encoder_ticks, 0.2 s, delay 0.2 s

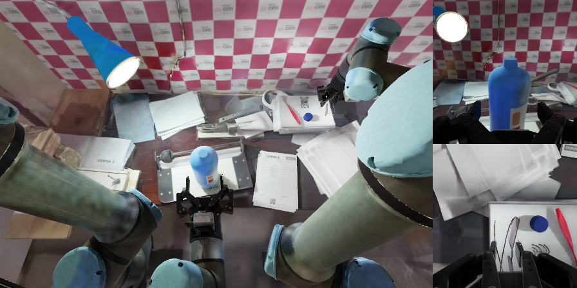R joints 68 -73 109 -131 -91 -23, 569 -386 91, 6 -2 -100, -3 100 -3, 34. L joints -32 -101 143 -66 -40 19, 242 51 171, 96 9 -26, 10 -100 0, 88. Camera 71 -4 748, 43 4 -90, 4 -100 -3
2827,1220,3285,563,1018,1791,34,1686,893,3677,1300,1590,2268,88

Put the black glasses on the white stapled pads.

2828,1227,3293,549,1018,1791,0,1686,893,3677,1300,1590,2268,88
